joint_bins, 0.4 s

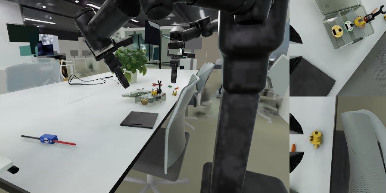R joints -101 -64 113 -120 22 -37 67, 325 -221 98, 2 1 -100, -8 100 1, 31. L joints -98 46 -114 -72 31 -29 -73, 463 183 142, -25 -43 -87, -72 68 -13, 21. Camera 89 833 297, 38 -89 -28, -92 -39 -1

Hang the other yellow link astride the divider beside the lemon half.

137 127 132 129 135 142 124 78 128 128 128 128 128 128 128 59
